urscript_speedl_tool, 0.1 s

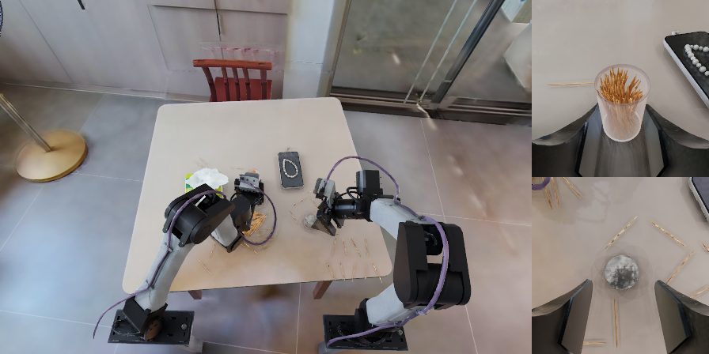R 165 810 408, -75 59 29, 36 0 93, 66. L -38 842 561, 17 -1 99, 99 1 -17, 41. Camera 869, 0 82 57, 100 -1 0

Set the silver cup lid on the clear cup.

speedl(in_tool([0.003, 0.004, -0.002, 0.00, 0.00, 0.00]), a=5) # right
rq_move(63) # right
speedl(in_tool([0.000, 0.000, 0.000, 0.00, 0.00, 0.00]), a=5) # left
rq_move(159) # left
